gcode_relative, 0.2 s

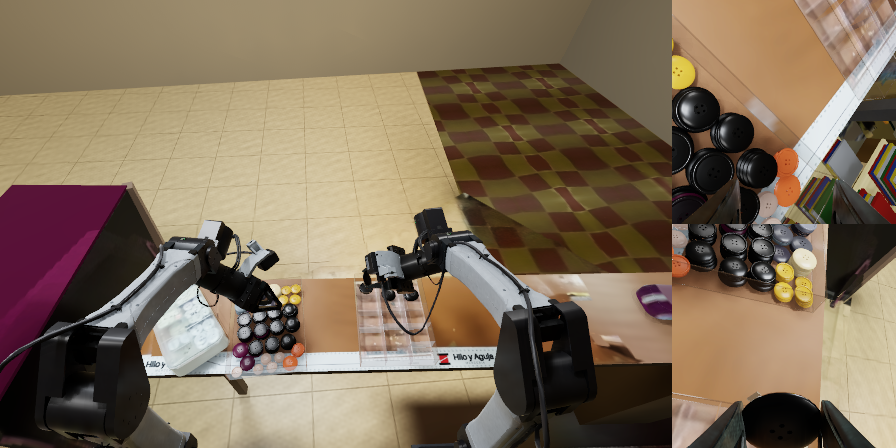R 346 -99 156, 11 78 -62, 93 14 33, 35. L 301 126 140, 0 -67 -74, -60 -60 54, 42. Camera -53 -2 815, 65 -3 -76, -3 -100 1

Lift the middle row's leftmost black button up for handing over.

T1 G91 G1 X6.9 Y-30.7 Z-12.8 A-14.3 B5.2 C-6.2 S32.5
T2 G91 G1 X-12.6 Y26.9 Z-17.2 A15.5 B0.9 C1.1 S41.5
